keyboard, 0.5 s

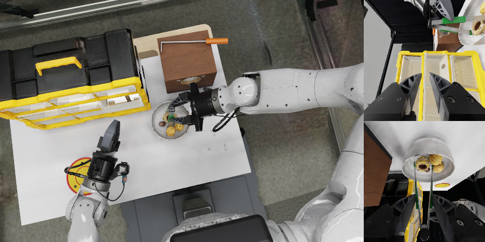R -30 891 206, -82 57 -9, 11 1 -99, 35. L -193 833 158, 29 -9 95, 3 100 9, 28. Camera 1025, 0 98 20, 100 0 0

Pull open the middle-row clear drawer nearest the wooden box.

R> x4 L> d5 f1 w29
